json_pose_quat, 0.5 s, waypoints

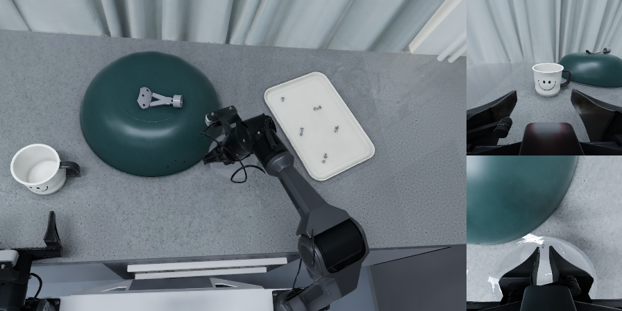R 358 -131 29, 20 10 -97, 40 -92 -1, 16. L 184 300 69, 99 3 -12, 3 -100 -2, 100. Camera -4 4 847, 40 -17 -90, -4 -99 16
{"right": {"position": [0.358, -0.131, 0.029], "rotation": [0.028, -0.973, -0.202, -0.110], "gripper": 0.016}, "left": {"position": [0.184, 0.300, 0.069], "rotation": [0.017, -0.747, -0.006, -0.665], "gripper": 0.100}}

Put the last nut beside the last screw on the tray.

{"right": {"position": [0.359, -0.130, 0.028], "rotation": [0.023, -0.971, -0.206, -0.115], "gripper": 0.015}}
